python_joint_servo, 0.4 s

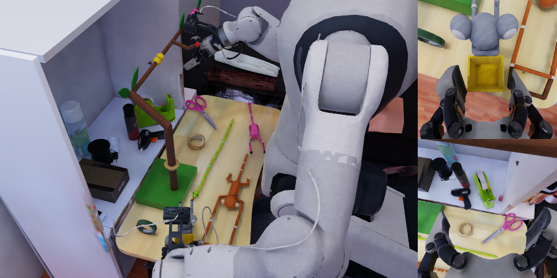R joints -99 -77 94 -127 -76 -5 64, 461 -240 278, 82 13 -56, 16 -99 1, 126. L joints 94 -39 -54 -71 92 -42 26, 284 299 41, 24 -70 -67, -95 -32 0, 72. Camera 53 802 957, 22 -69 -69, -95 -30 0
right.servo_j([-1.725, -1.350, 1.638, -2.211, -1.332, -0.083, 1.117])
right.gripper.move(0.126)
left.servo_j([1.638, -0.687, -0.941, -1.235, 1.606, -0.730, 0.455])
left.gripper.move(0.072)

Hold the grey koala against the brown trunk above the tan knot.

left.servo_j([1.601, -0.716, -0.896, -1.205, 1.598, -0.710, 0.443])
